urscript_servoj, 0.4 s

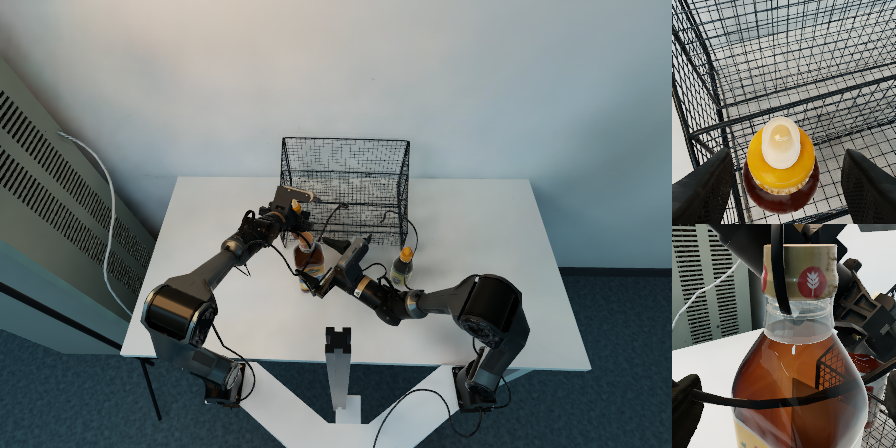R joints 57 100 -35 6 -58 -6, 251 87 189, 57 82 -7, 82 -57 0, 100. L joints -20 88 -54 -5 12 2, 397 145 164, 69 -24 -69, -33 -94 0, 59. Camera -166 18 1010, 53 2 -85, 2 -100 -1
servoj([0.9899, 1.7399, -0.6194, 0.1014, -1.0049, -0.0987]) # right
rq_move(0) # right
servoj([-0.3560, 1.5417, -0.9421, -0.0893, 0.2113, 0.0263]) # left
rq_move(105) # left

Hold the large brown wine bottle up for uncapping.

servoj([0.9807, 1.8305, -0.6846, 0.0881, -1.0373, -0.0911]) # right
servoj([-0.3528, 1.3075, -1.1048, -0.0479, 0.6180, -0.0417]) # left
rq_move(108) # left
